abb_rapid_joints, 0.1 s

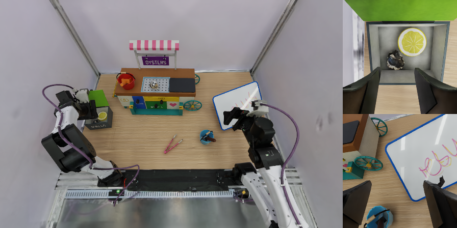R joints 7 28 32 -18 2 17, 253 -274 225, 97 7 -24, 0 -96 -27, 87. L joints 33 91 64 -31 15 23, 330 482 103, 58 6 -82, 10 -99 -1, 53. Camera -116 13 863, 51 2 -86, -1 -100 -2
T_ROB_R: MoveAbsJ [6.6,28.1,32.1,-18.5,2.4,16.9], vmax, fine, tool0;
T_ROB_R: g_MoveTo 87.0;
T_ROB_L: MoveAbsJ [33.1,90.7,64.2,-30.9,14.6,22.7], vmax, fine, tool0;
T_ROB_L: g_MoveTo 53.2;

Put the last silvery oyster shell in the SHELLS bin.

T_ROB_L: MoveAbsJ [32.6,89.9,64.0,-31.0,14.5,22.3], vmax, fine, tool0;
T_ROB_L: g_MoveTo 53.4;
